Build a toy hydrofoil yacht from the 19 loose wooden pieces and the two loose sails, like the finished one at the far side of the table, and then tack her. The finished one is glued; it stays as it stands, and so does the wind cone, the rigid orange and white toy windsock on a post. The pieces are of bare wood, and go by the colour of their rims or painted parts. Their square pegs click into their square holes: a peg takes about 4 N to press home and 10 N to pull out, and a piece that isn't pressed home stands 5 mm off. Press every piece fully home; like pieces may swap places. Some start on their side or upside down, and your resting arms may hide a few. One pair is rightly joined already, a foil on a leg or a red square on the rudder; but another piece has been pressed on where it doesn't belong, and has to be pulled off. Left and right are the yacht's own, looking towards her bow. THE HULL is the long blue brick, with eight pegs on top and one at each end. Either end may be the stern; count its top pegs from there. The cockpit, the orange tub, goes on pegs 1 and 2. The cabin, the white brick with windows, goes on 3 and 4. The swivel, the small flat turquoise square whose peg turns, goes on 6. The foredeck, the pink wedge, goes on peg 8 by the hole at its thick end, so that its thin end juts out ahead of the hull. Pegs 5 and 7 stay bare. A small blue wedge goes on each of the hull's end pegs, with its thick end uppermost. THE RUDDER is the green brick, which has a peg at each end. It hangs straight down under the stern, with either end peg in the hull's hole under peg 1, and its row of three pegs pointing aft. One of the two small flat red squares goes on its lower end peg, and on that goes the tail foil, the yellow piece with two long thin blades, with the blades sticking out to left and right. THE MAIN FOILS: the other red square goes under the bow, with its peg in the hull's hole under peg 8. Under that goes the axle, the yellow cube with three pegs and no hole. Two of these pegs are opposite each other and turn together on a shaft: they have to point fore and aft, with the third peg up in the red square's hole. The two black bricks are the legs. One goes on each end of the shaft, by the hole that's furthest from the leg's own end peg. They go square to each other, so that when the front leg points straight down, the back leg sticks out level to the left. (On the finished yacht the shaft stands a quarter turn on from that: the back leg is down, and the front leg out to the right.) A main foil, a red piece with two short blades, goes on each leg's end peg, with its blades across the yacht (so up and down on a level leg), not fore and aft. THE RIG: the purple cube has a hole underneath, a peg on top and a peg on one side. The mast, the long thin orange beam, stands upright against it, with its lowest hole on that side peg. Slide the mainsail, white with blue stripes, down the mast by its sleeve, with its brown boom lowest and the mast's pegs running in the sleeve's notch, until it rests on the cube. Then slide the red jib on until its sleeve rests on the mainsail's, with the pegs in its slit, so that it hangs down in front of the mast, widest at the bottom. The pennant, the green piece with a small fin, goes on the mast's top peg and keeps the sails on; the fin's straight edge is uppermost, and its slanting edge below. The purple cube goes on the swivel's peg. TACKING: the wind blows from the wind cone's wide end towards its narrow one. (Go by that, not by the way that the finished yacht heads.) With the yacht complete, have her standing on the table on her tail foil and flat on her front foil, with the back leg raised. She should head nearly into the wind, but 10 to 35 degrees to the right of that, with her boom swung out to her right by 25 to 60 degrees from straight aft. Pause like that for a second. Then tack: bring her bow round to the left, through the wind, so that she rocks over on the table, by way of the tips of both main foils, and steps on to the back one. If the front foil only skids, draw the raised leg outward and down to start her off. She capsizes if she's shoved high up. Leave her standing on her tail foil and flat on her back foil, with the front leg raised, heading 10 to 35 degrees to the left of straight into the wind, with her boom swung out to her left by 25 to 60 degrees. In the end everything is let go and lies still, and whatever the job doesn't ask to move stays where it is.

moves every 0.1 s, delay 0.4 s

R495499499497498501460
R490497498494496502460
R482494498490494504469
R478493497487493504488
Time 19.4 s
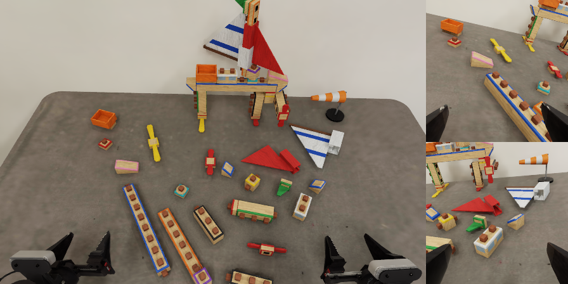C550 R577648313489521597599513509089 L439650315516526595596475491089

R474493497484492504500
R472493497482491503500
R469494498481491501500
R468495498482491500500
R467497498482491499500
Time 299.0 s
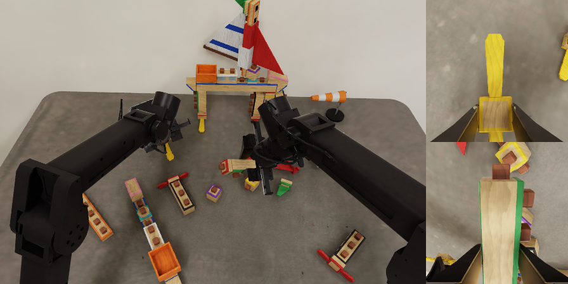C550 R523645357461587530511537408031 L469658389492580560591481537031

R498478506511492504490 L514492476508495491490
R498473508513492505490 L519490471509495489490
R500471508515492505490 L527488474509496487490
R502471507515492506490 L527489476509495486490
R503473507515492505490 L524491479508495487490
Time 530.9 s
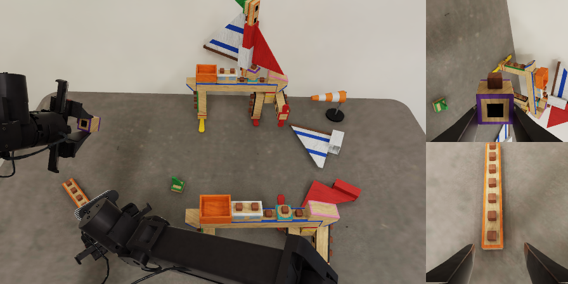C550 R442660323449570550573505568046 L437610357525567570525426563031

R498512505 L479496473491500511490
R501507504 L480496472490500510490
R501504503 L484496476492500509490
R501504503 L488498479493501507490
R501504503 L490498481494501506490
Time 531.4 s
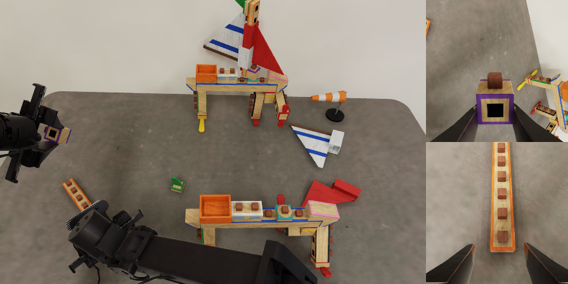C550 R439665322450571551572501569046 L427607347511578561535439571031

R501504503 L490497482495500505490
R501504503 L492498485496500504490
R501503502 L493498487496500504490
L494498489497500503490
L494498490497500503490
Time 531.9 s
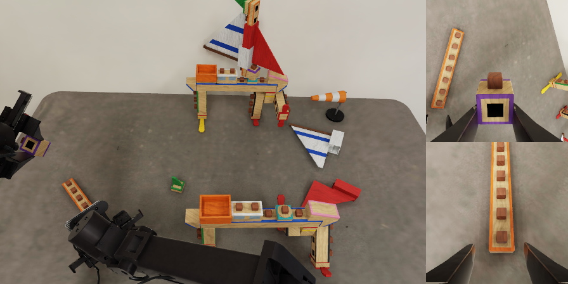C550 R439666323451571551572500569046 L421605337502585553542451577031

L495498490497500503490
L495498490498500503490
L495499491498500502490
L497499494
L498499496
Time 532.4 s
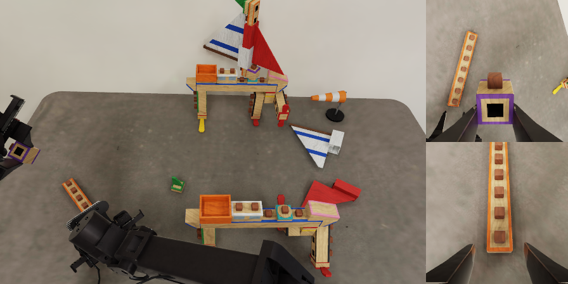C550 R439666323451570552572500569046 L419604333500587549544456578031

L499499498
L499499498
L499500498
L499500498
hold
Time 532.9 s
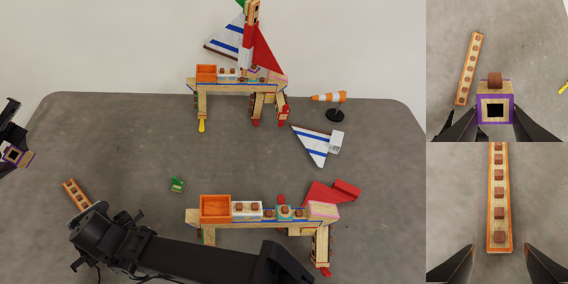C550 R439666323451570552573500569046 L418604332499588548545458579031

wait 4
R496505504
R493511507
R491514510
R490512509
R491509506
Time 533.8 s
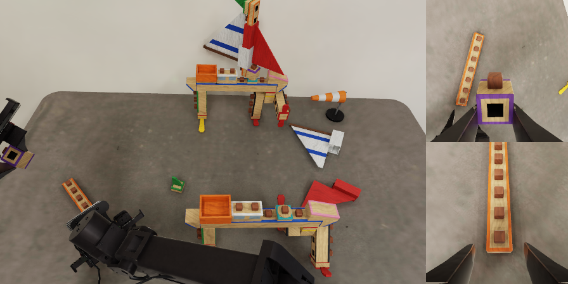C550 R438667323451570552573500569046 L418604331498588548545458579031

R493508504
R494507503
R495506503
R496505502
R496505502
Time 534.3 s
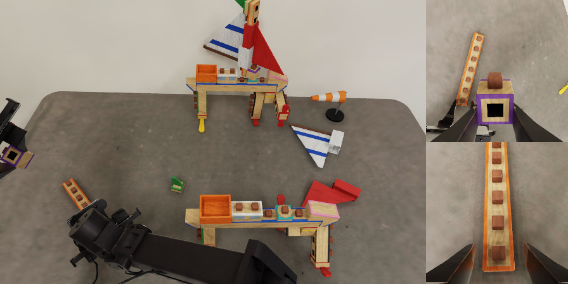C550 R435673328452570552573499568046 L418604331498588548545458579031

R495505502
R496505502
R498504500498499500460
R499502499498499500460
R499500499499499500467
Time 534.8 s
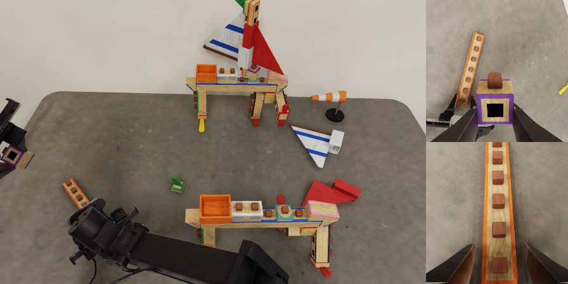C550 R433675330452570553573499568046 L418604331498588548545458579031

R499500499499499500469
R499500499499500500469
R499500498499499500469
hold
hold
